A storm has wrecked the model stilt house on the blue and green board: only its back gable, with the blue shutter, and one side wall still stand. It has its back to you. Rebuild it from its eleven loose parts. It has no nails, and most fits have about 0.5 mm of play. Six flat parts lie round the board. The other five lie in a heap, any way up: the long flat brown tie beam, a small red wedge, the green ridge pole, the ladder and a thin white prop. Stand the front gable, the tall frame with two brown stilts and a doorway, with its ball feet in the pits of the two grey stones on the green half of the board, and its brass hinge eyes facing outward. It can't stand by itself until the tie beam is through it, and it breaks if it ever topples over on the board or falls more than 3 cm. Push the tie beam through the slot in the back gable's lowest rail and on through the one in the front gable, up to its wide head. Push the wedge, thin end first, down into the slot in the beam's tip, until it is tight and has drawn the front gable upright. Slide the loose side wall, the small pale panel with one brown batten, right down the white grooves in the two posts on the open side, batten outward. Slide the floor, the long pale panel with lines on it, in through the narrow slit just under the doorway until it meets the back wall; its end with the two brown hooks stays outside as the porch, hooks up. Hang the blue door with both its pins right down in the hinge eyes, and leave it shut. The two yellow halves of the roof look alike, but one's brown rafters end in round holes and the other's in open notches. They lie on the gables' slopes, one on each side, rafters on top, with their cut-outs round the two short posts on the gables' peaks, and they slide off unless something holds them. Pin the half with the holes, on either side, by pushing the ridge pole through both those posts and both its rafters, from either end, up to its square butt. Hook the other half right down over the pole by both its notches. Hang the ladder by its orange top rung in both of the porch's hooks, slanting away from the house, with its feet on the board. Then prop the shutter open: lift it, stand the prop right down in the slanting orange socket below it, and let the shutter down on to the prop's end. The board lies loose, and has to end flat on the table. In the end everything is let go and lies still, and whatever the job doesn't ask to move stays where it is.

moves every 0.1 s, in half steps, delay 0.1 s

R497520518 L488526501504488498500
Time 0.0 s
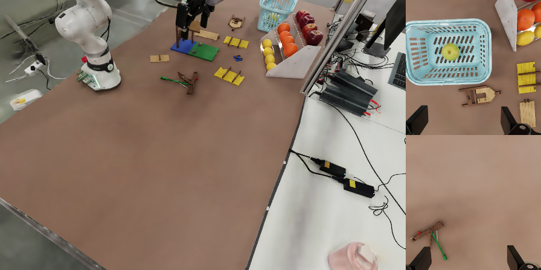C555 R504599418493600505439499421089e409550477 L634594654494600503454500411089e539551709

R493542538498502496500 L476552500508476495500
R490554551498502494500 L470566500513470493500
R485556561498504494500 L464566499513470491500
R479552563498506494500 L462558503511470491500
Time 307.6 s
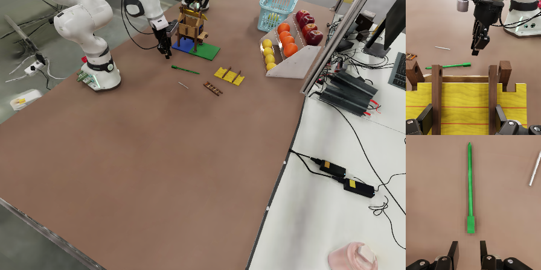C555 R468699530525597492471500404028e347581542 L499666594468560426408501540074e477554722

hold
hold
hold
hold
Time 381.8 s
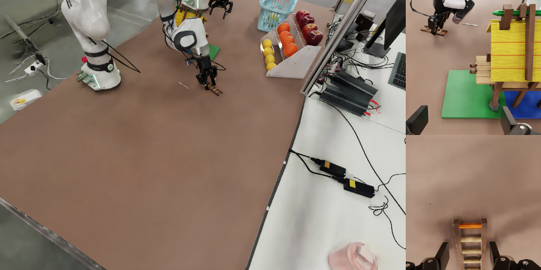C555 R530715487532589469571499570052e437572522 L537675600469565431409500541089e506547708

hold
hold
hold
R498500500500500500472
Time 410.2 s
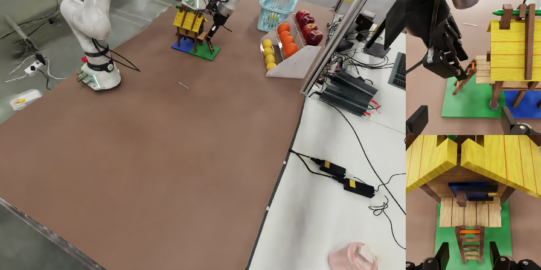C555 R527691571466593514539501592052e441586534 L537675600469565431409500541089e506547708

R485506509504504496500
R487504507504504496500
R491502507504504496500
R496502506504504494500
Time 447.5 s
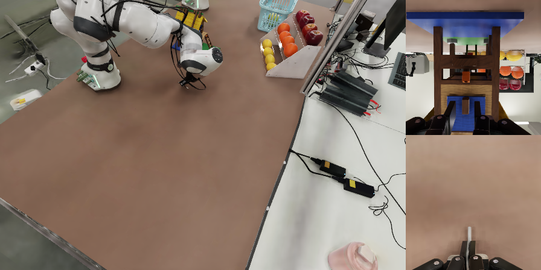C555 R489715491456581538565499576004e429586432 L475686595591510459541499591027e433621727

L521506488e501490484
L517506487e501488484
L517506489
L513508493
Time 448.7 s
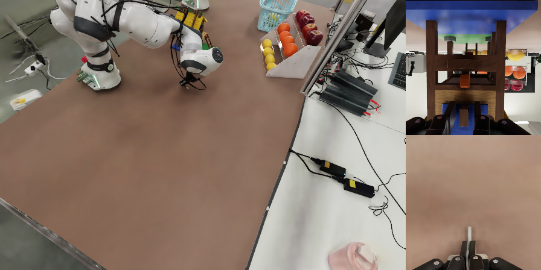C555 R489715491456581538565499576004e429586432 L480686592591509459541500591027e433622724

L500508498
L500508498
L500508500
L500508500
L500508502
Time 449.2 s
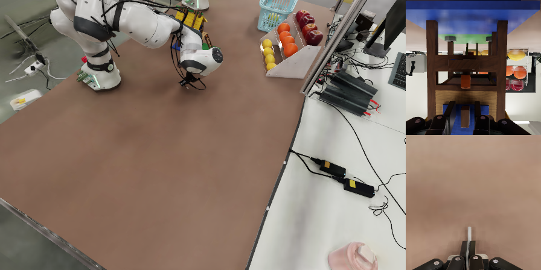C555 R489715491456581538565499576004e429586432 L481687592591509459542500591027e433621724

L498504502
L496502502
L496500502
hold
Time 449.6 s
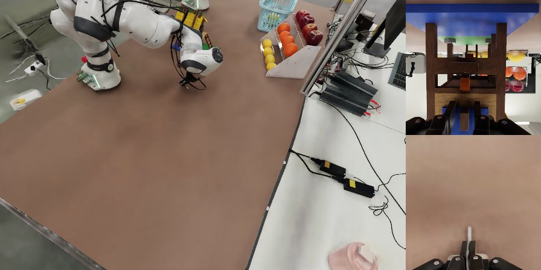C555 R489715491456581538565499576004e429586432 L480687592591510459541499591027e433621723

hold
hold
hold
L500500500502500500472
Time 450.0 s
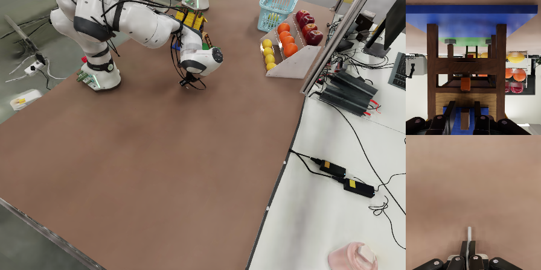C555 R489715491456581538565499576004e429586432 L480687592591511459541499591027e433620723

L500500500502500500472
L500500500500500500476
L500500500500500500486
L500500500500500500490
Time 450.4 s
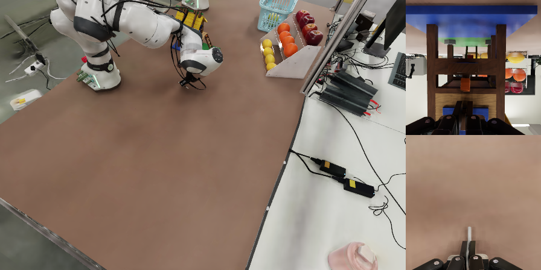C555 R489715491456581538565499576004e429586432 L480687592591511459541499591010e433619723

L500500500500500500490
L500500500500500500490
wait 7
R500504500
L498500502502500504490
R498504500 L496498502504500506490
R498504500 L494498504507500515490
R498504500 L490498505510500521490
R498504500 L485496507516500529490
R498504500 L481494509519500538490
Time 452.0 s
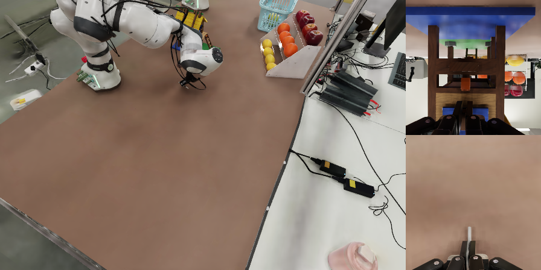C555 R489715491456581538565499576004e429586432 L479687593590517460541500591010e434615723

R498504500 L479492510521500544490
R498504500 L477490510523502548490
R498504500 L477488512524502550490
R498504500 L477486512526502552490
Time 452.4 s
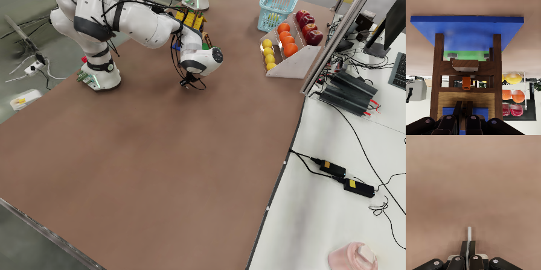C555 R489715491456581538565499576004e429586432 L476686594585537463540500591010e437601721

R498504500 L477484512526502554490
R498504500 L477482512526502556490
R498504500 L479480512528504556490
R498504500 L479478512528504556490
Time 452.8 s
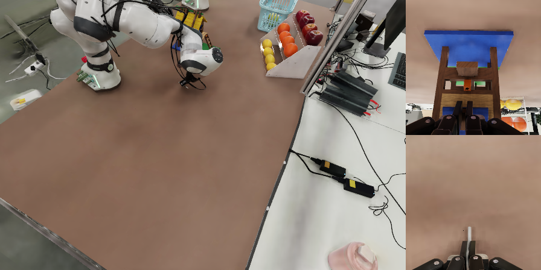C555 R489715491456581538565499576004e429586432 L474685595574558467540500592010e444587719

R498504500 L481476513526504556490
R498504500 L483474513526504556490
R498504500 L485474511526504556490
R498504500 L487472511526504556490
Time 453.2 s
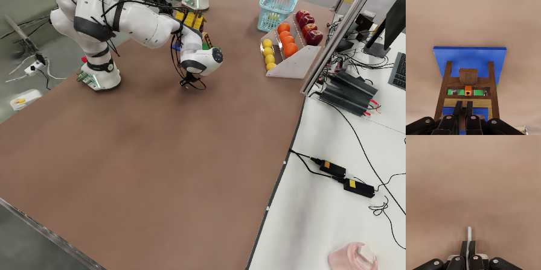C555 R489715491456581538565499576004e429586432 L470681596554581477540500592010e458569713

R498504500 L489472511524504552490
R498504500 L491474509522504550490
R498504500 L493474508522504550490
R498504500 L495474508521504548490
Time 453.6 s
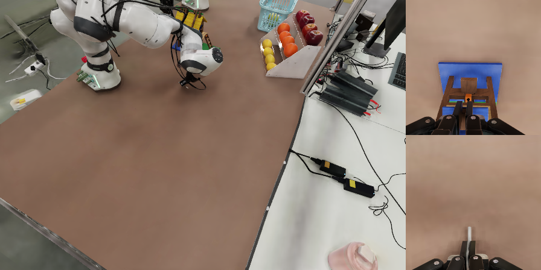C555 R489715491456581538565499576004e429586432 L469678596534593485540500592010e472559708

R498504500 L497476508519504544490
R498504500 L498480506517504539490
R498504500 L500482506516504533490
R498504500 L500486506516504529490
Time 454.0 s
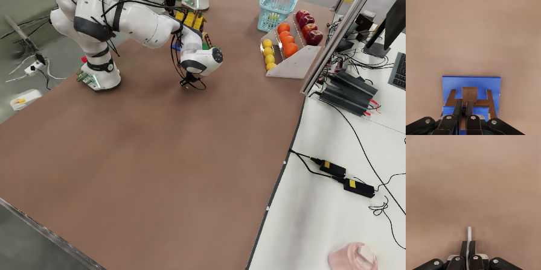C555 R489715491456581538565499576004e429586432 L468674597511599494540502592010e487553704

R498504500 L502488506514504523490
R498504500 L502490506512504521490
R498504500 L502492506511504515490
R498504500 L502494504511504513490
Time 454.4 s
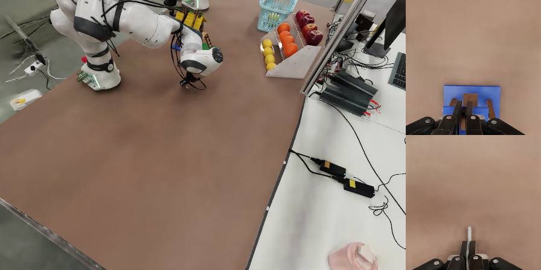C555 R489715491456581538565499576004e429586432 L468672597498600498540502592010e493551702

R498504500 L502498504509504509490
R498504500 L500500504508504505490
R498504500 L500502506506504500490
R498504500 L500502506504504498490
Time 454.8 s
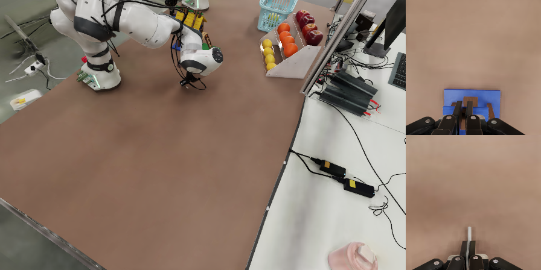C555 R489715491456581538565499576004e429586432 L468671597494600500539502592010e495551702

R498504500 L500502506504504498490
R498504500 L500502506504504498490
R498504500 L500502506504504498490
R498504500 L500504504
R498504500 L500504504
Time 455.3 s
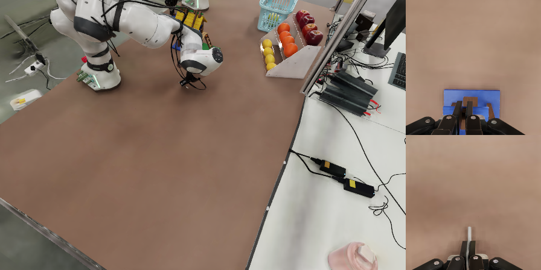C555 R489715491456581538565499576004e429586432 L468671597494600501541502591010e495551702

R498504500 L500504502
R498504500 L498506502
R498504500 L498506502
R498504500 L498504502
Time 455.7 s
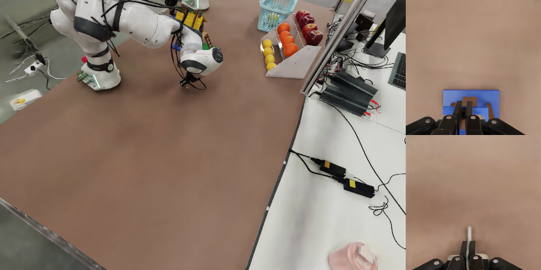C555 R489715491456581538565499576004e429586432 L468671597494600502541500591010e494551701

R498504500 L500504502
R498504500 L500504502
R498504500 L500504502
R495478508 L500504502
R493450518 L500504502
R488442529498498494496 L500504502
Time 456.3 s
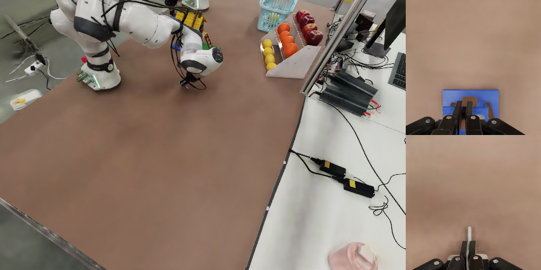C555 R489715491456581538565499576004e429586432 L468671597495600502541500591010e493551701

R483438535497500488496 L500504502
R471440534493500483496
R464448531490502479496
R455450541484502469496
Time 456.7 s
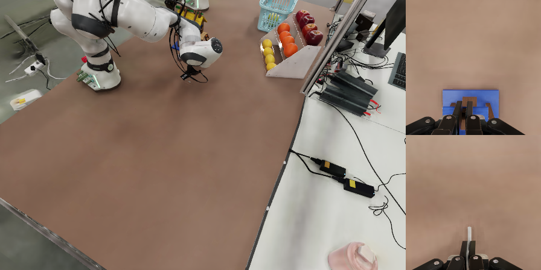C555 R491709498461584538564494577004e426583433 L468671597495600502541500591010e493551701

R448454554481500460496
R447466534480500470496
R439478536476498468496
R441484538473500464496
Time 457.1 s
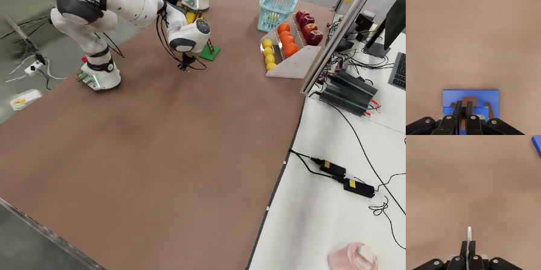C555 R489702508477590536562485577004e418573437 L468671597495600502541500591010e493551701

R450490524476500472496
R444494530474500470496
R447496534472500466496
R456500521476502472496
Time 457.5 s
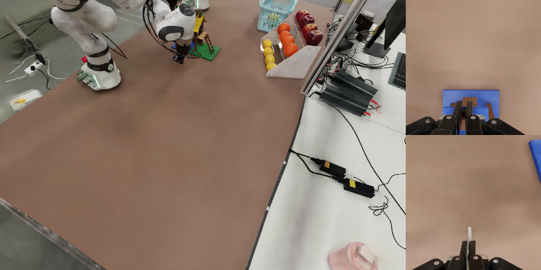C555 R486697518493595530558479579004e412563445 L468672597495600502541500591010e493551701

R453508513476502478496
R460514503475504480496
R467512508478504478496
R467512512478504476496
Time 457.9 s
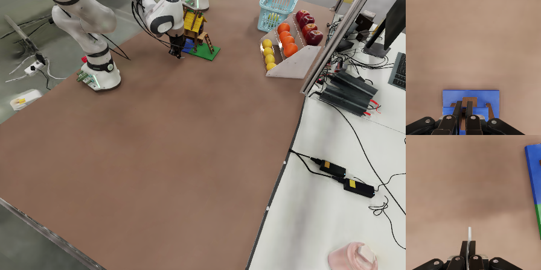C555 R482695526506597524555477580004e408556456 L468672597495600502541501591010e493551701

R465514513478502478496
R465518513478502478496e478464609
R467520512478504478496
R469520514480504478496
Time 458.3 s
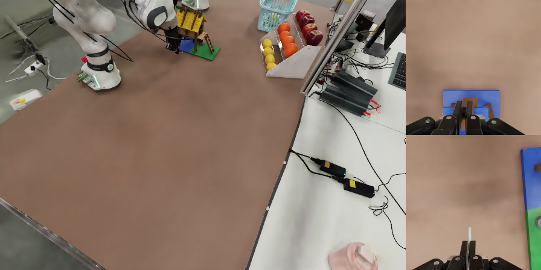C555 R480692533521596516550475583004e403551468 L468672597495600502541501591010e493551701

R469520516479504480496
R469522518481506481496
R470522520483506481496
R474520520483506481496
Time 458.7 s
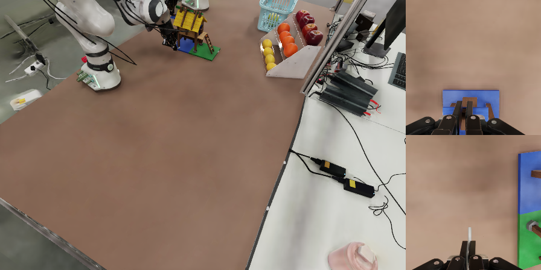C555 R476691539533594510547475585004e400548477 L468672597495600502541500591010e493551701

R477516534478506474496
R480510547472506466496
R487510535476506472496
R487510545476504470496
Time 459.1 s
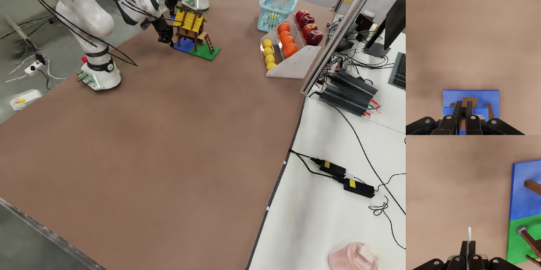C555 R472690548546589502543475587004e399547483 L468672597495600502541500591010e493551701

R486510551472504466496
R489512535476506472496e515502571
R484512547474504468496e513506593
R484512553470506466496
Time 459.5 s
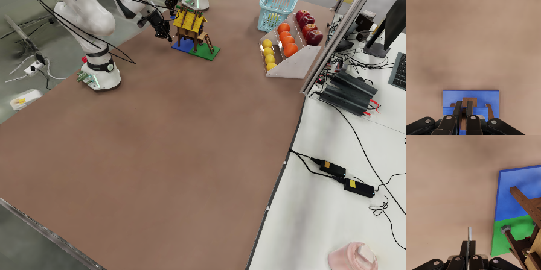C555 R469688556557582496539477589004e398547489 L468672597494600502541500591010e493551701

R491514533476508472496
R489514543472508470496
R486514547468508466496
R491516533474510472496
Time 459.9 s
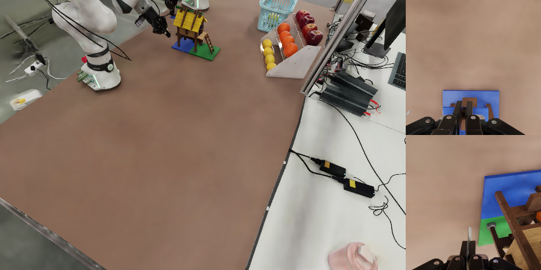C555 R466686566570570488536480591004e398548502 L468672597494600502541500591010e493551701

R485518545470510468496
R484518549469510464496
R491518533472510470496e434548635
R490522529476510472496e426552629
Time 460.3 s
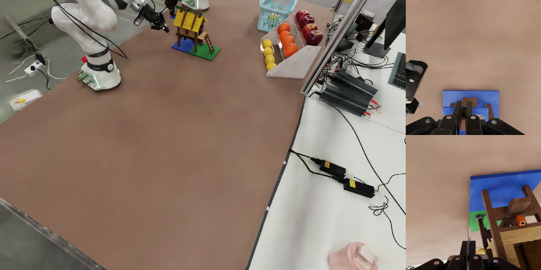C555 R463685576579558481533484593004e393551516 L468672597494600502541500591010e493551701

R496520522476510474496e421554616
R503508520476510470496
R504504524474510470496
R504506522474512472496
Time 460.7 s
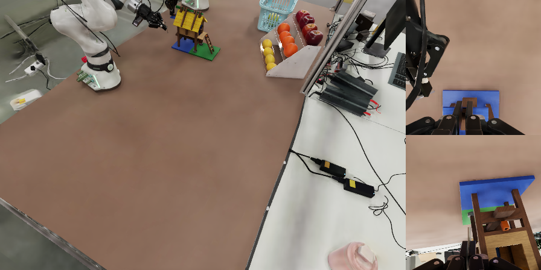C555 R460685582584549478533486593004e385556527 L468672597494600502541500591010e493551701

R504508522472512472496
R500510522470512474496e427580593
R496512524470510474496e423586589
R496510524470510474496
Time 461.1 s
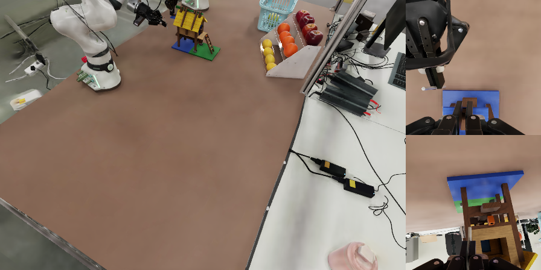C555 R459684590589537472534490594004e376564538 L468672598494600502541500591010e493551701

R500508524470510472496
R502508522470512472496
R504510522470514474496
R514518527474514478496e451606571
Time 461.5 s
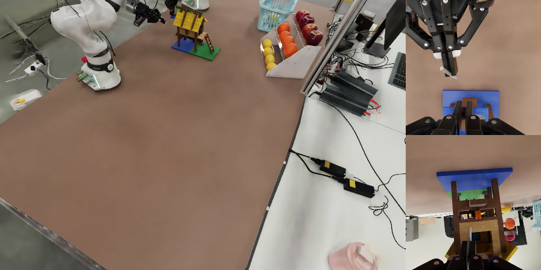C555 R457682597592525469533493594004e369572545 L468672598495600502541500591010e493551701

R520526526477512484496e461600565
R523526516481512489496
R531522492483510491496
R534518474484512493496
